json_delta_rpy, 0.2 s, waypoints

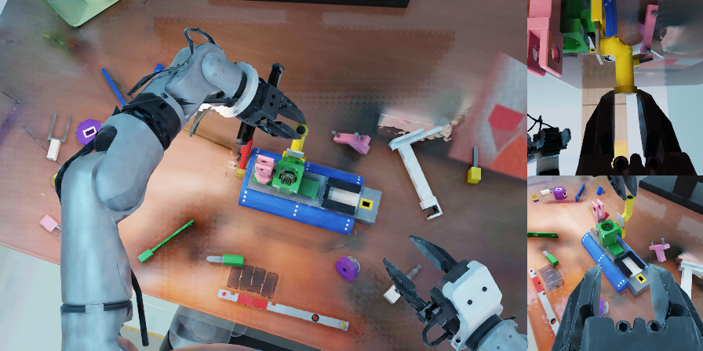R 222 -135 182, 54 77 -34, 82 -57 0, 39. L 357 29 133, -1 -70 -71, 100 -2 0, 18. Camera 97 3 961, 22 6 -97, 26 -96 0

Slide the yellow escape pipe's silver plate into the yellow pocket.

{"right": {"position": {"x": -0.1, "y": 0.0, "z": -0.1}, "rotation": {"roll": 0.0, "pitch": 0.1, "yaw": 0.0}, "grip": 0.48}, "left": {"position": {"x": 1.0, "y": 1.0, "z": -4.1}, "rotation": {"roll": 0.0, "pitch": -0.2, "yaw": 0.1}, "grip": 0.00}}
